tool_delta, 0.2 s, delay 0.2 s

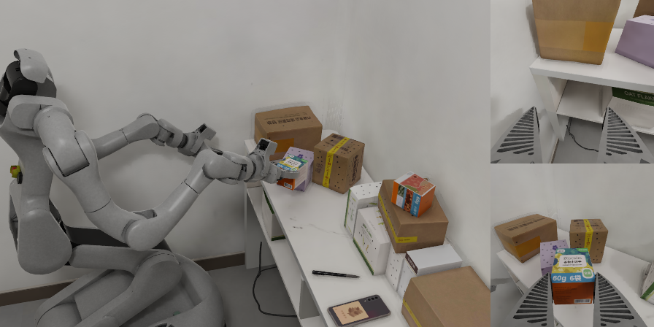R 136 1110 1583, 53 51 68, 79 0 -62, 77. L -64 1287 1887, 70 63 34, 44 0 -90, 119. Base. Camera 1275, 0 56 83, 100 0 0

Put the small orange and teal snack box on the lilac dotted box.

R524468525497500502497 L500500500500500500500 B500500500
